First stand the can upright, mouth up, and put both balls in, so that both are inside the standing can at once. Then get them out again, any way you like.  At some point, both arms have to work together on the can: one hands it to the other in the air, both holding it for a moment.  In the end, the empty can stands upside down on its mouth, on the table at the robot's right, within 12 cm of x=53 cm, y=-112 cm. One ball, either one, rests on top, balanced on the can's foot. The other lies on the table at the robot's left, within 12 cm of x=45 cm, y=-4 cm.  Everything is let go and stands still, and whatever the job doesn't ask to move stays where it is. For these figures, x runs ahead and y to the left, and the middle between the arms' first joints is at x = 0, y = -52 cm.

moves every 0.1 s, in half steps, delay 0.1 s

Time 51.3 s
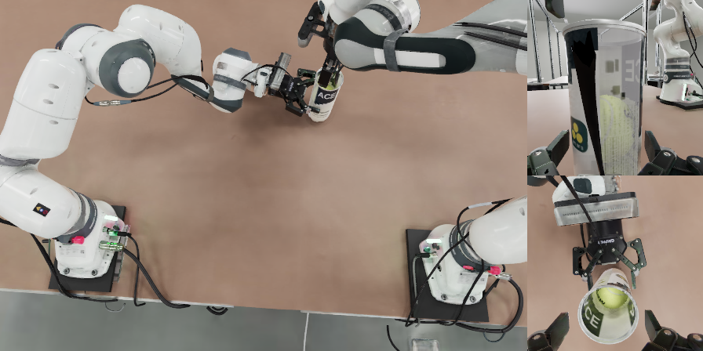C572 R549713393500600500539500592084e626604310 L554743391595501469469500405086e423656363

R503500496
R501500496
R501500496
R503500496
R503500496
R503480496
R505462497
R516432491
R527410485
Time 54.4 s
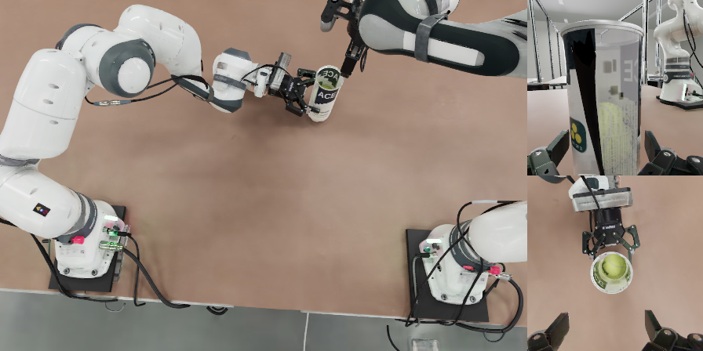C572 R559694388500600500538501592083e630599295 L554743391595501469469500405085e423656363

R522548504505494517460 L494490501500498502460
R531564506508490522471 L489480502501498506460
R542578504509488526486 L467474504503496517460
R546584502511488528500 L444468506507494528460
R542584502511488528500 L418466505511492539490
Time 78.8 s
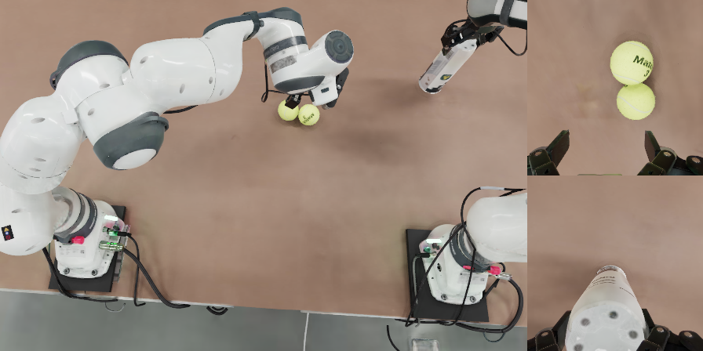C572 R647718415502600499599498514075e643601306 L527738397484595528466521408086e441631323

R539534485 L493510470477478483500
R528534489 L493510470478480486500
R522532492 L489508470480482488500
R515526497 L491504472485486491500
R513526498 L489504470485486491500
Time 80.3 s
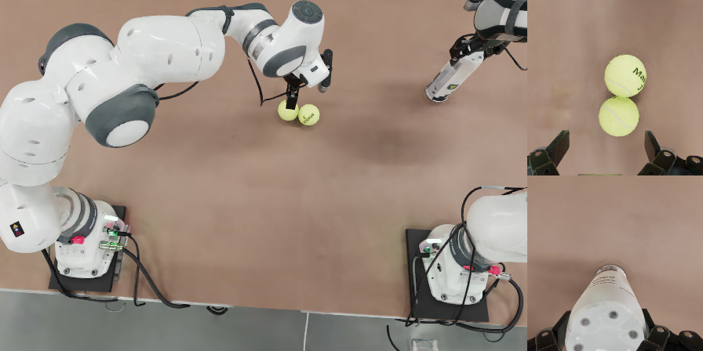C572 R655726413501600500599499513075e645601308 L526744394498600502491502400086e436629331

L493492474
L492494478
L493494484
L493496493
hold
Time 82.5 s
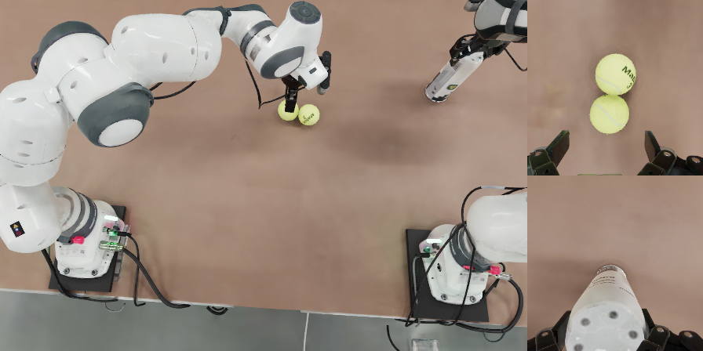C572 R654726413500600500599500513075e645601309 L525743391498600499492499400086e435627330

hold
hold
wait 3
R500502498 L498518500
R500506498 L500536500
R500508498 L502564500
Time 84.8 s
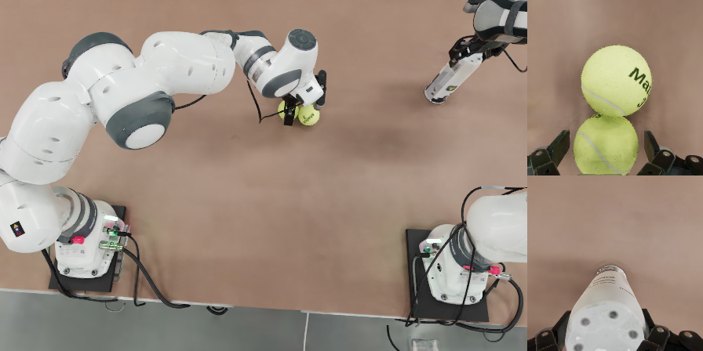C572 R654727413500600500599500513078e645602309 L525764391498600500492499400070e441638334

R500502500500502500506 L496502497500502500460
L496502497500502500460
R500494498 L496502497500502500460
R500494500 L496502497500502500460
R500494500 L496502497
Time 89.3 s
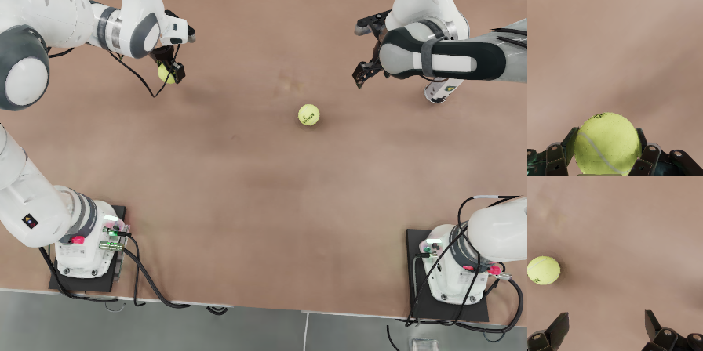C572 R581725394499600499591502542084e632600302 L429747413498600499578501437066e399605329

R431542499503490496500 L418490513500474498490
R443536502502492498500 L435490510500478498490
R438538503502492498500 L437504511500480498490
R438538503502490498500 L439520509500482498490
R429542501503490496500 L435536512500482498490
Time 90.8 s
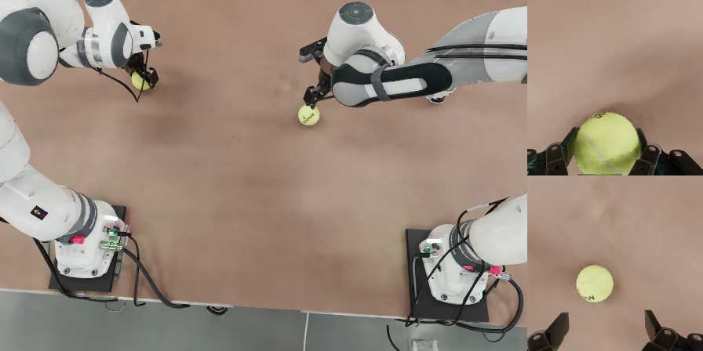C572 R550739386500600499586501552084e623608317 L405762416499600499589500454066e398610339

R470522509 L499504516
R474520509 L501500516
R476518510502496498500 L503498517
R476520508502494498500 L503496517
R478520508502494498500 L503496515
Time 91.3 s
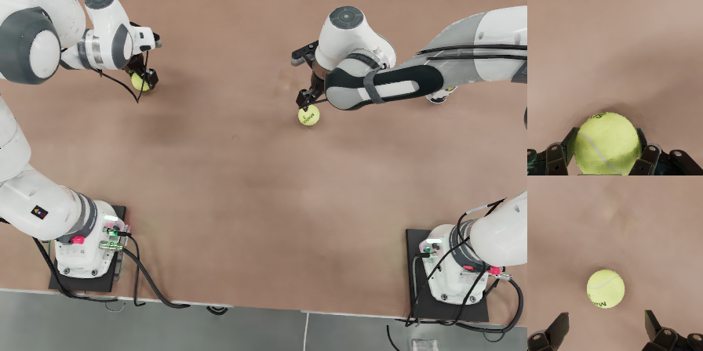C572 R544741385499600499585502553084e621610320 L405763417500600499589500454066e398611340

R482518509502494498500 L502498511
R488516510 L501500504
R492514511
R496512509 L499502496498498502520
R496512509 L499500496498498502520
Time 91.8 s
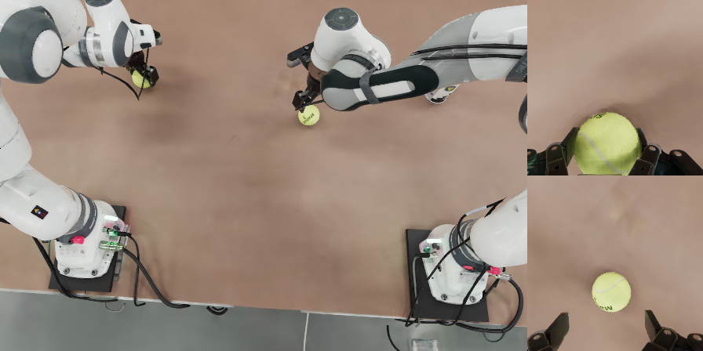C572 R542742385499600498584502554084e620611321 L405763419500600500588500453066e398611341

R496510509 L499498496500498500520
R496510509 L500498498500498500514
R497510508
R497508506
R497504504
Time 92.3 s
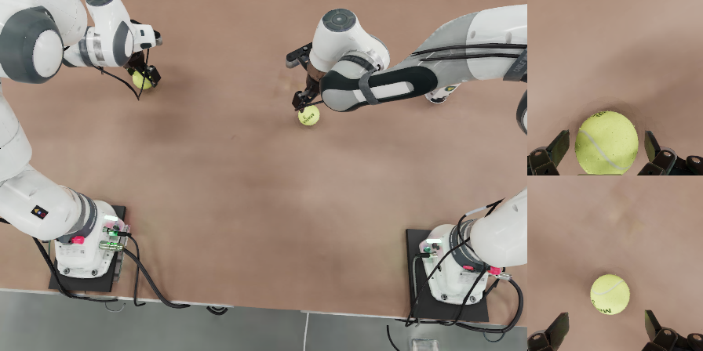C572 R542743386500600499583500555084e620611322 L405763419500600499588500453086e398611341

hold
hold
hold
hold
hold
hold
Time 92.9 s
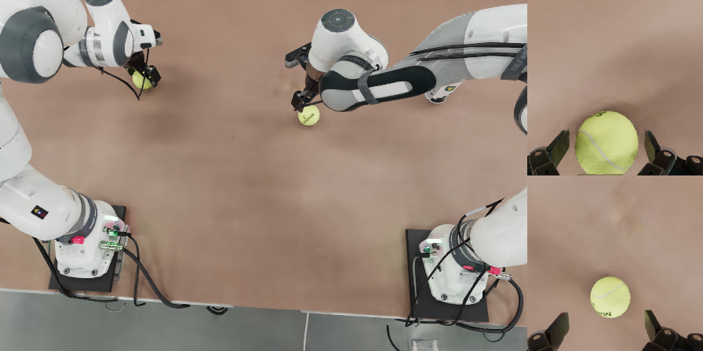C572 R542743387500600500583501555084e619612323 L405763419500600499589500454086e398611341

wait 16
R503502496
R502502498
hold
hold
hold
R500518502 L500486500
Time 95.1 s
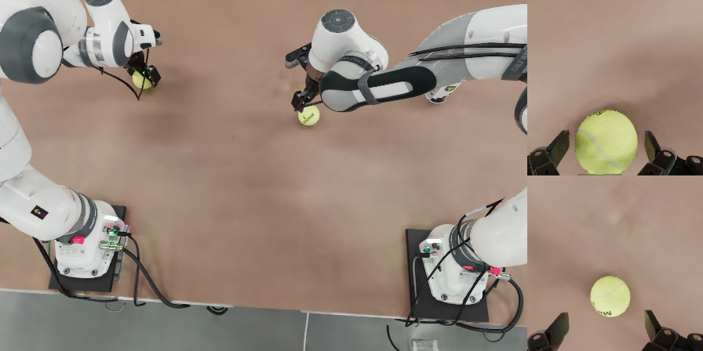C572 R542743386500600500583500555084e619612323 L405763418500600499589500454086e398610340

R497538504 L500472500
R495566505 L500446500
R490592508 L498424498
R488586510 L498432498
R486584510 L497422495
R486574510 L497418495
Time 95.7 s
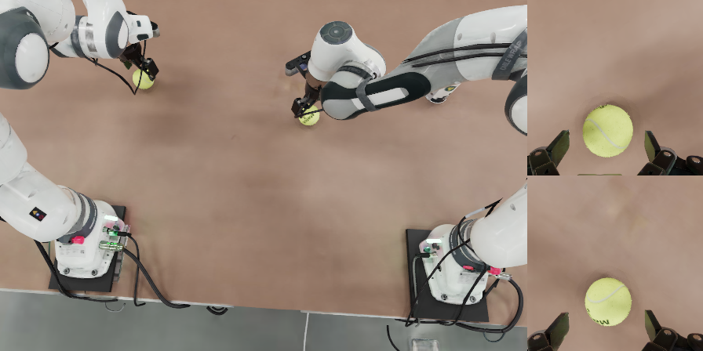C572 R543753385500600500583500555084e618615327 L405752419500600499589499454086e395606334

R488568512 L497412495
R487560514 L496406497
R489558514 L498402500
R487544514 L496416501
R487532516 L497430504
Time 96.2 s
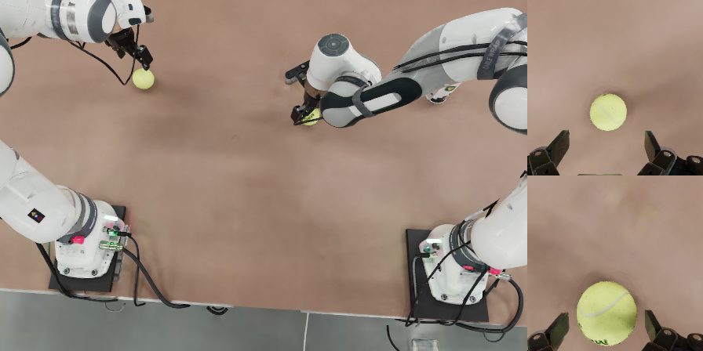C572 R543761385500600500583500555084e616619330 L405738418501600499589499454086e388602325

R487522516 L497456506
R487518516 L497478508
R487518516 L496492509
R490518512 L494500511501502506500
R492516509500500500460 L494500511501502506500
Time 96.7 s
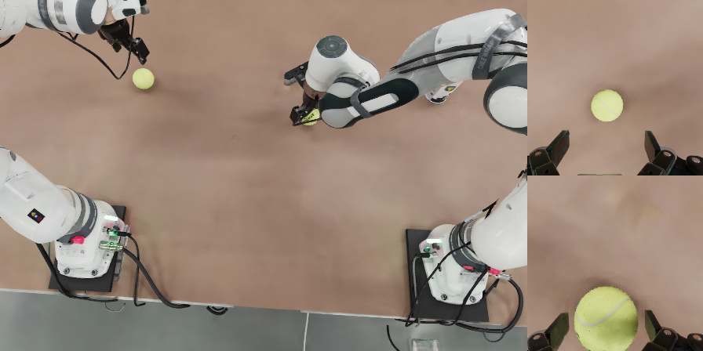C572 R542763386500600500583500555084e614621332 L406730417501600499589499454086e384599320

R495510505500500500460 L496500511
R498502502500502500460 L498500512
R500496500500500500460 L498500510
R502496498500500500460 L498500510
R502496498500500500460 L499500508
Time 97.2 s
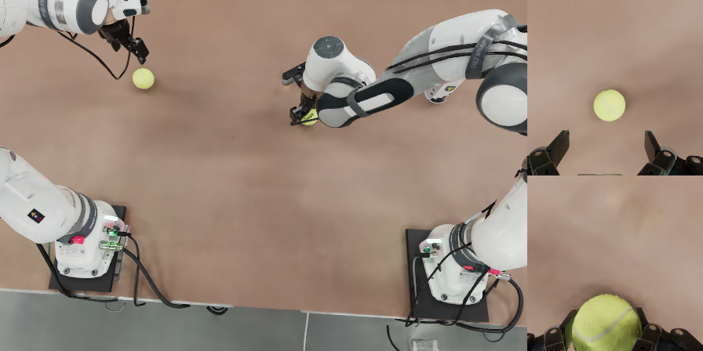C572 R541765387500600500584500555065e613622333 L405730418500600500589500454086e385600320

R502496498500500500460 L499502508
R502496498 L499504506
R502496498 L499504504
R502496498
R502496498
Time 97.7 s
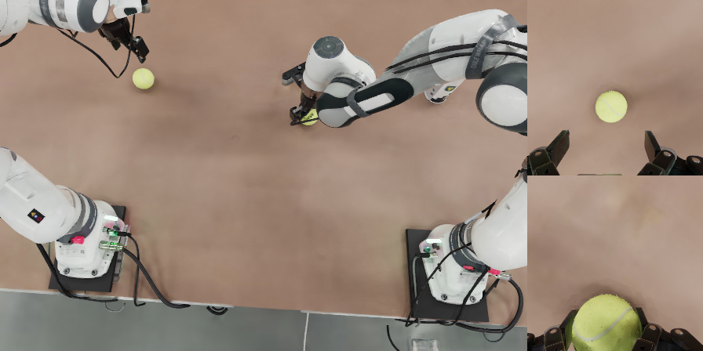C572 R541765387500600500584500555065e613622333 L405730419499600499589501454086e385600321

R510474500500506500490
R516452501500512500490
R526426501500520500490
R539406499498526498490
R545406490498524498490
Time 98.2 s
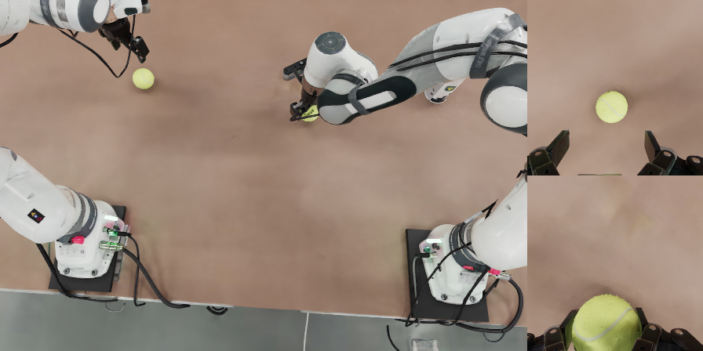C572 R542760389499600501586500550065e615620331 L405731419499600499589501454086e385600321

R554406486496526499490
R561410481496528499490
R568412482494530501490
R555434480496522499490
R560440483496522501490
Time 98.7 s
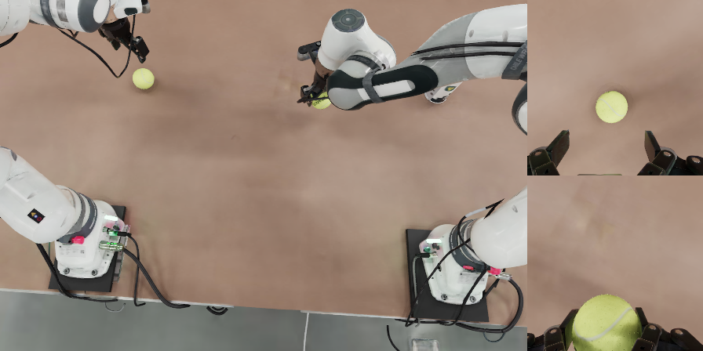C572 R549745392500600502593499536065e620611322 L405731419499600499589501454086e385600321

R566444482496524501490
R576440486494528501490
R564450485496522501490
R568452486496522499490
R574454487496522501490
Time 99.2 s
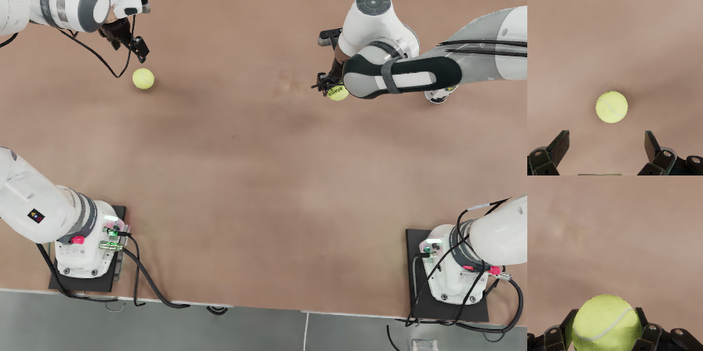C572 R561734393500600502598499522065e626605314 L405731419499600499589501454086e385600321

R585452489496526501490
R569462488498520502490
R575460490498520502490
R577458488496522501490
R587454492496526501490
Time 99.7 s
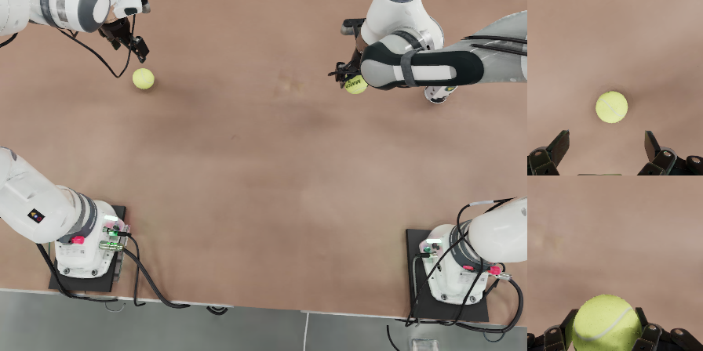C572 R573728395500600501600500508065e630602307 L405730419499600500589501454086e385600321

R569462490498520502490
R571460491498520502490
R571460489498522502490
R581456491496526501490 L501502496
R565464490497520504490
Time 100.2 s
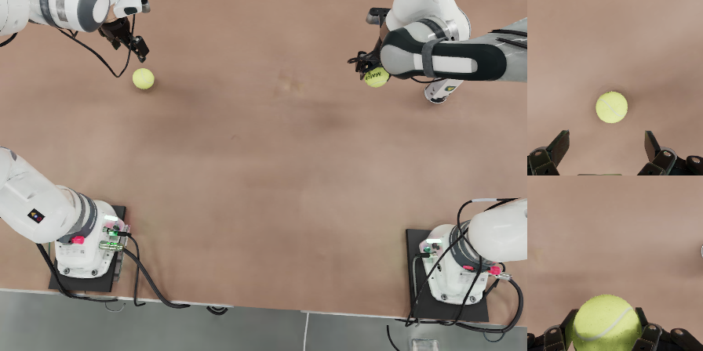C572 R586722397501600502600499497065e633600301 L405730419499600500589501454086e385600321

R567462490497520504490
R569460490497522504490
R579456492497524504490
R563464491497520504490
R565464492497522504490
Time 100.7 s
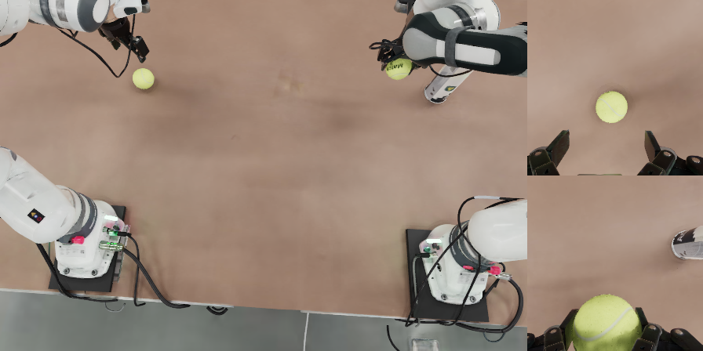C572 R601714400502600502598499482065e636598295 L405730419499600499589501454086e385600321

R567464490497522504490
R577460492497526504490
R559468491497520506490
R563468491497522506490
R566470494497522506490
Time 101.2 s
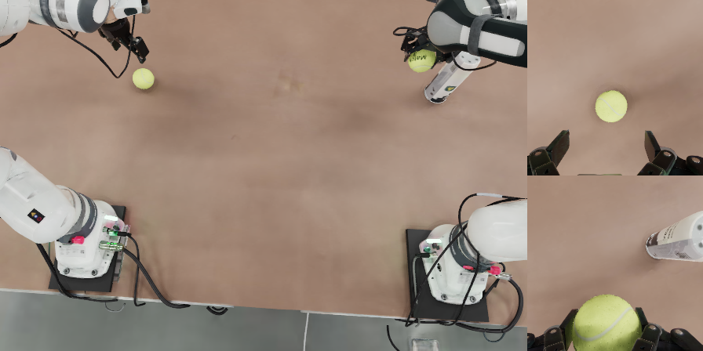C572 R613709401502600501596499470065e637597292 L405731418499600499589501454086e385600321

R578470496497526504490
R558474496497520504490
R562476497497522504490
R565478500497522504490
R577478504497526504490
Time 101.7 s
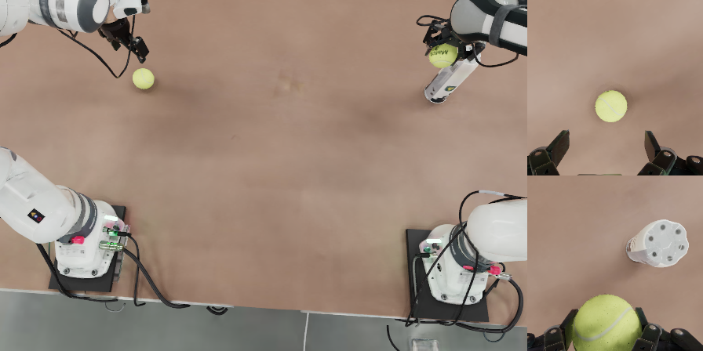C572 R627706403502600501590499457065e639597290 L405730418499600499589501454086e385600321

R562482503497520504490
R558484505497518504490
R550488503497516504490
R546490504497516504490
R542492504497514504490
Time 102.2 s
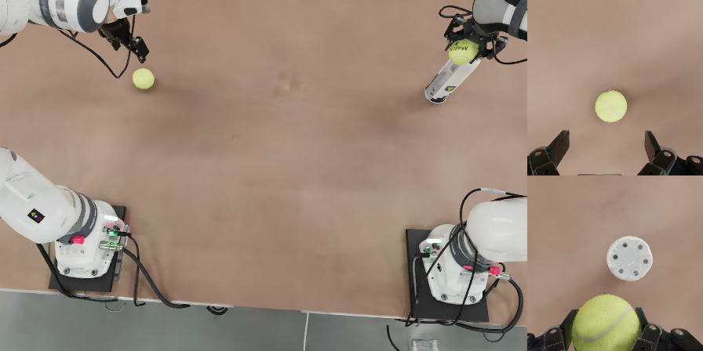C572 R639704404501600501584500446065e641597290 L405730418499600499589501454086e385600321

R532494504497510504490
R524496502497508504490
R520498504498508502490
R518498503498508502490
R517498505498506502490
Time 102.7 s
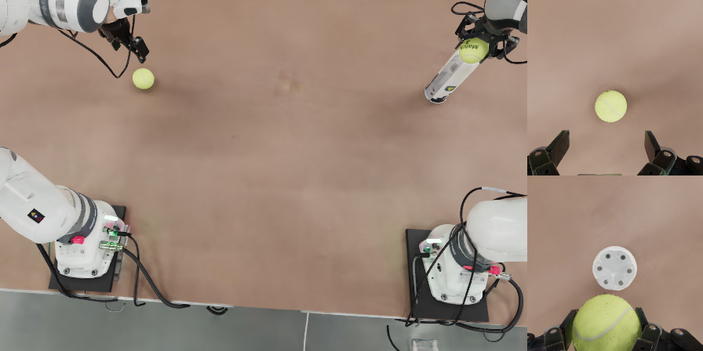C572 R644704404501600502581500442065e641597290 L405730418499600499589501454086e385600321

R519500506498506502490
R521500508498506502490
R517500507498504502490
R511500506
R505500507
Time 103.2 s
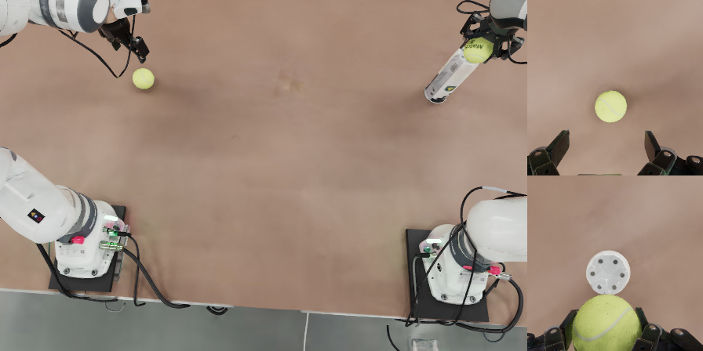C572 R647704405501600502580500439065e642597290 L405730418499600499589501454086e385600321

R503500507
R503500507
R503500507
R503502507
R501502504
hold
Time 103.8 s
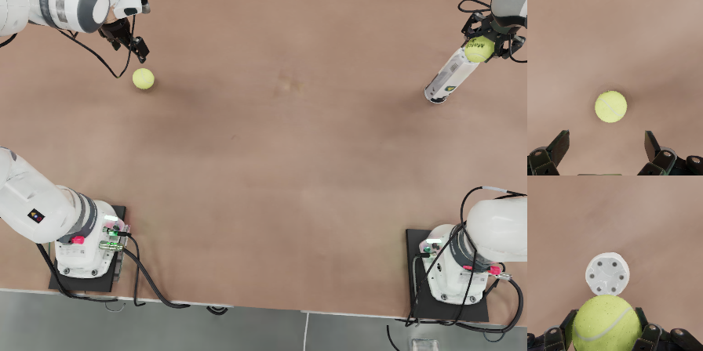C572 R648704405501600501579500439065e642597290 L405730418499600500589501454086e385600321

hold
R496500499
R496498497
R496498497
R496498497
R496498497
R496498497
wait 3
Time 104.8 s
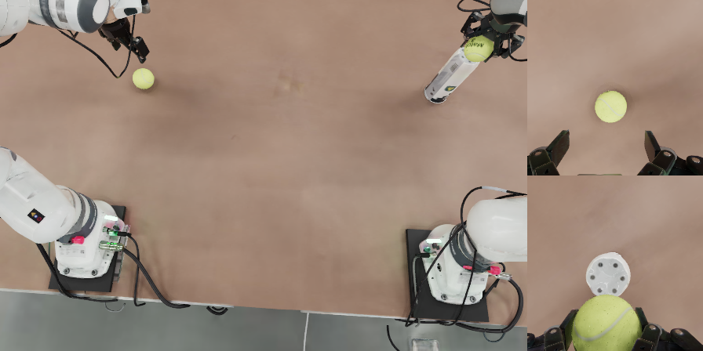C572 R648704406500600500579500439065e642597292 L405730418499600500589501454086e385600321

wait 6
R510502510
R518506524
R529518540
R536528558
R532542557
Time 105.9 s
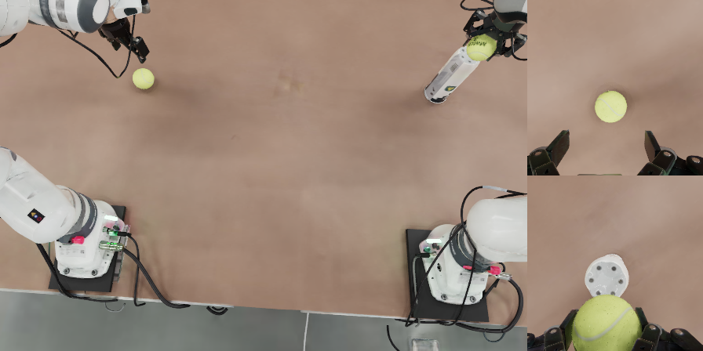C572 R650704407500600501579500439065e642597292 L405730418499600500589501454086e385600321

R525552551
R515546541
R509534530
R507524526
R506518521
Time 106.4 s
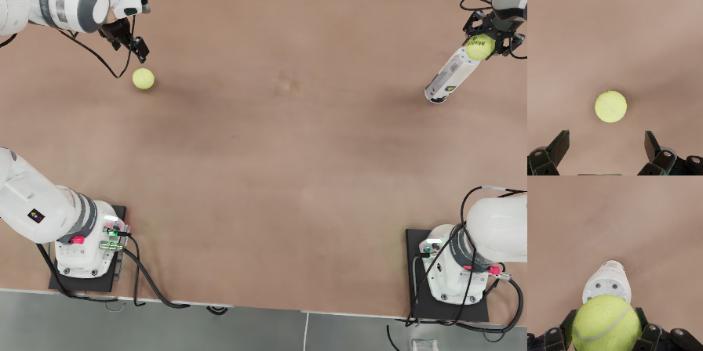C572 R652709411499600500579500439065e643599299 L405730418499600500589501454086e385600321

R506520521
R507524520
R507524520
R507522520
R507520518
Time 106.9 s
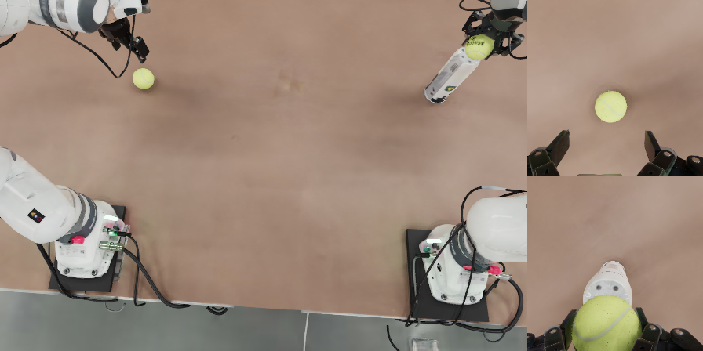C572 R652710411499600500579500439065e643599300 L405730418499600500589501454086e385600321

R507518518
R505516515
R504512511
R502504509498500500520
R501498506498500498520
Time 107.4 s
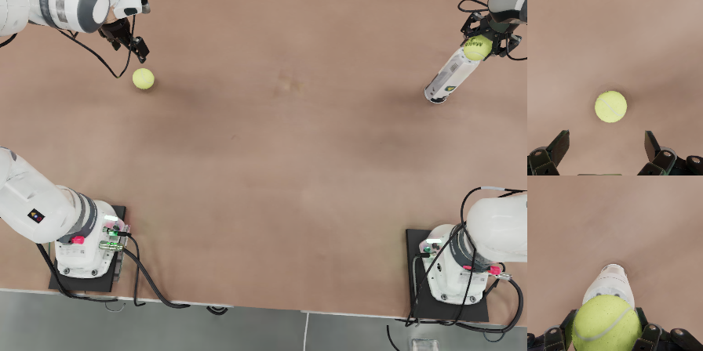C572 R653713413499600501579501439065e644599302 L405730418499600500589501454086e385600321

R500498502498500498520
R500498498498500498514
R501498494
R503498494
R503498494
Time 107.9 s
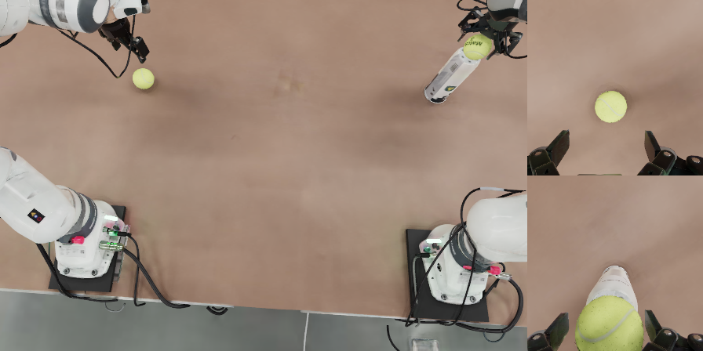C572 R653712414500600501580501439085e644600303 L405730418499600500589501454086e385600321

R501498494
R501498496
R499498496
hold
hold
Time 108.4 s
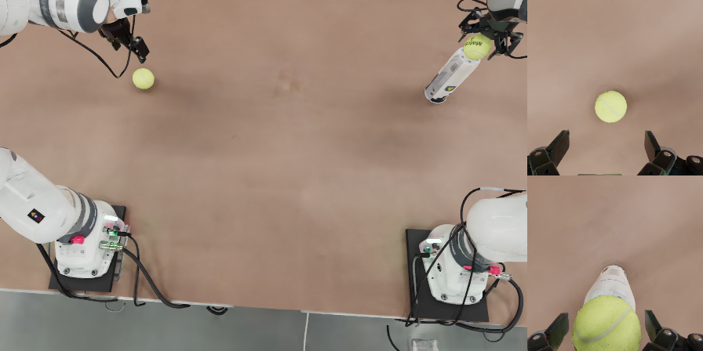C572 R653712414500600500580500440085e644600303 L405730418499600500589501454086e385600321

hold
hold
R500484498
R500470498
R500444498
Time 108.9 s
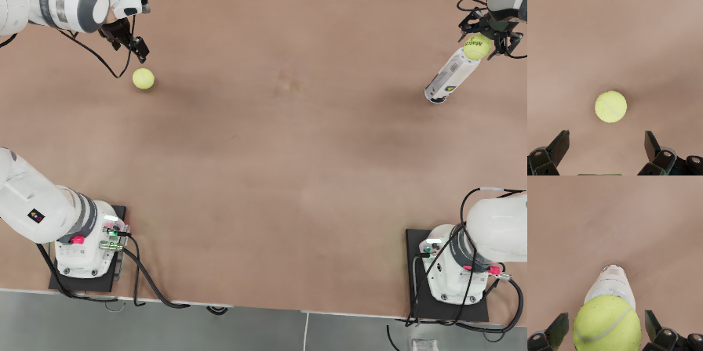C572 R653712414500600500579500439085e644599302 L405730418499600500589501454086e385600321

R500422498
R501400496
R501384496
R499392496
R498404498
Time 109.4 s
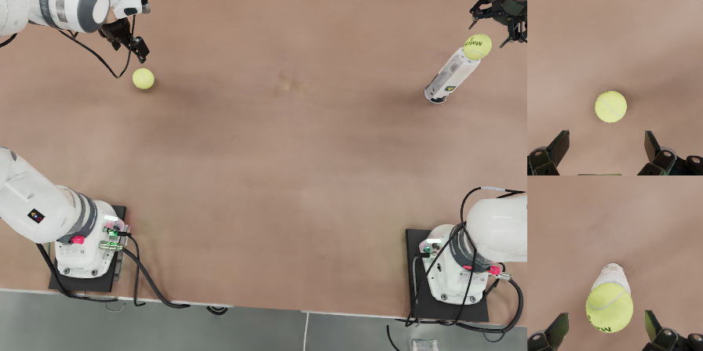C572 R653697414501600499579499439085e643598298 L405730418499600500589501454086e385600321

R498442500
R498474500
R498496502
R498506502
R498506502
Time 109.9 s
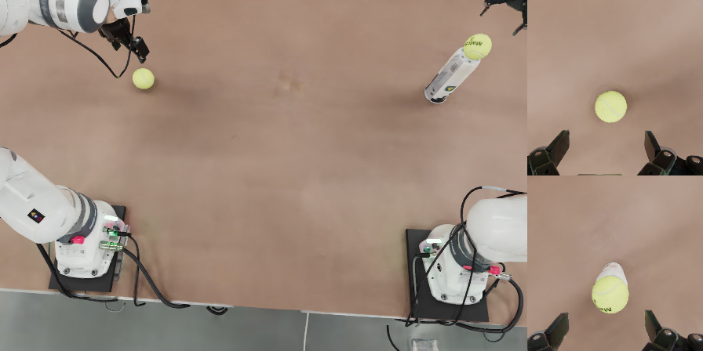C572 R653687413501600500579499439085e643598295 L405730418499600500589501454086e385600321

R498506502
R498506502
R498506502
R498506502
R498504502
R498504502
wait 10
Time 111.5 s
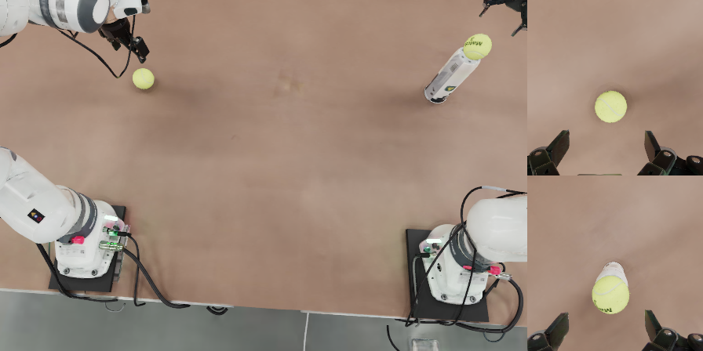C572 R653687414500600500579500439085e643598295 L405730418499600500589501454086e385600321

hold
hold
hold
hold
hold
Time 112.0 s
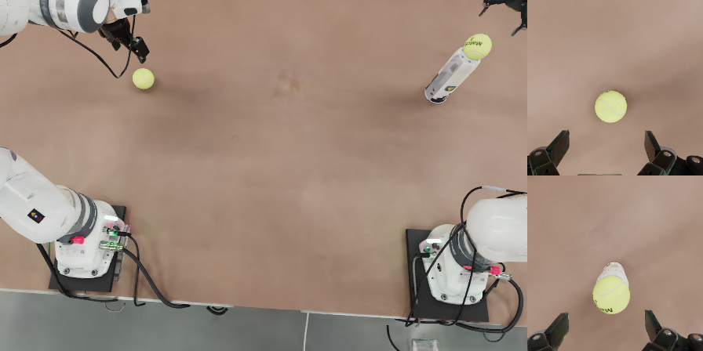C572 R653687414500600500579500439085e643598295 L405730418499600499589501454086e385600321

done
